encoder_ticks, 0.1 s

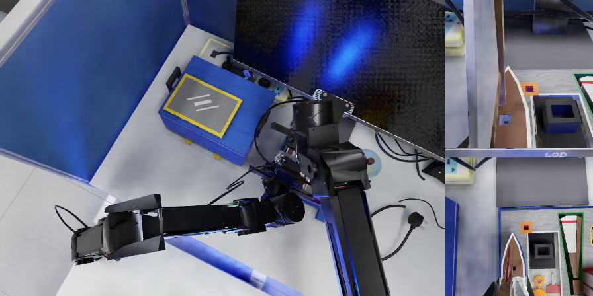R joints 35 116 125 -68 18 32, 440 -73 216, 53 1 -85, -5 -100 -4, 7. L joints -56 125 79 16 -50 -24, 414 -70 76, 93 -3 -38, -3 -100 0, 34. Camera 176 10 828, 25 12 -96, 42 -91 0
2448,3373,3465,1272,2249,2411,7,1416,3476,2948,2227,1484,1777,34

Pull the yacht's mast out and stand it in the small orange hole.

2451,3381,3495,1238,2251,2415,0,1415,3477,2946,2238,1480,1783,21
